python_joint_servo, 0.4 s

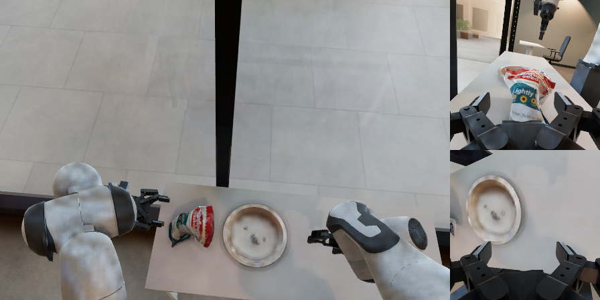R joints -18 -9 13 -162 54 148 -85, 365 -240 188, 13 39 -91, -18 -89 -41, 85. L joints 15 58 16 -102 -67 75 111, 469 259 91, -6 -99 -10, -98 4 18, 85. Camera 80 54 1240, 49 1 -87, 6 -100 2
right.servo_j([-0.316, -0.152, 0.231, -2.830, 0.936, 2.576, -1.491])
right.gripper.move(0.085)
left.servo_j([0.262, 1.018, 0.271, -1.777, -1.171, 1.310, 1.937])
left.gripper.move(0.085)

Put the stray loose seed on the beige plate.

right.servo_j([-0.363, -0.227, 0.160, -2.865, 0.858, 2.476, -1.650])
left.servo_j([0.257, 0.968, 0.286, -1.813, -1.138, 1.290, 1.920])
